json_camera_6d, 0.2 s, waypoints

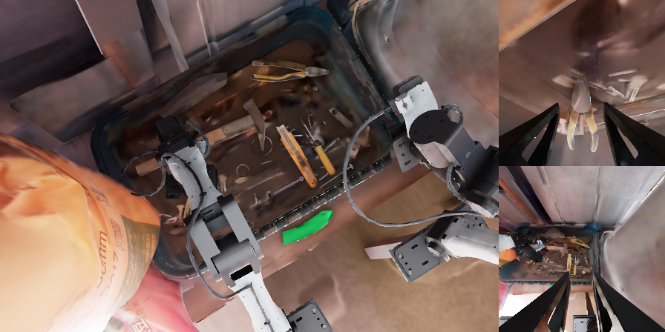R 234 -80 1075, -36 -48 80, 85 -52 8, 34. L -124 61 1493, 1 38 92, 100 -2 0, 64. Camera 2222, 0 -15 -99
{"right": {"position": [0.234, -0.080, 1.075], "rotation": [-0.375, -0.708, -0.598, 0.852, -0.517, 0.078], "gripper": 0.034}, "left": {"position": [-0.124, 0.061, 1.493], "rotation": [-0.016, -0.925, 0.380, 1.000, -0.018, -0.001], "gripper": 0.064}}

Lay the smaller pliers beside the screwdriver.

{"right": {"position": [0.234, -0.080, 1.075], "rotation": [-0.375, -0.708, -0.598, 0.852, -0.517, 0.078], "gripper": 0.035}, "left": {"position": [-0.123, 0.059, 1.494], "rotation": [-0.016, -0.928, 0.372, 1.000, -0.021, -0.009], "gripper": 0.065}}
